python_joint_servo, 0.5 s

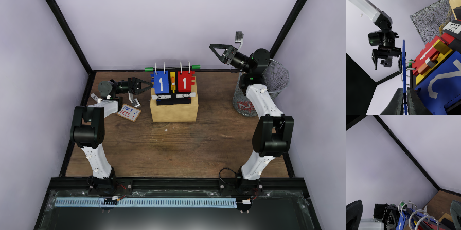R joints 0 101 84 40 -60 62, 466 -155 436, 46 87 18, 71 -23 -67, 93. L joints -5 111 64 84 83 83, 383 111 298, 3 -100 5, 52 -2 -85, 3. Camera -172 3 959, 52 1 -86, 0 -100 -1
right.servo_j([-0.002, 1.758, 1.465, 0.697, -1.052, 1.089])
right.gripper.move(0.093)
left.servo_j([-0.089, 1.930, 1.116, 1.469, 1.446, 1.455])
left.gripper.move(0.003)

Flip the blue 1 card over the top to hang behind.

left.servo_j([-0.097, 1.754, 1.103, 1.154, 1.416, 1.105])
left.gripper.move(0.002)
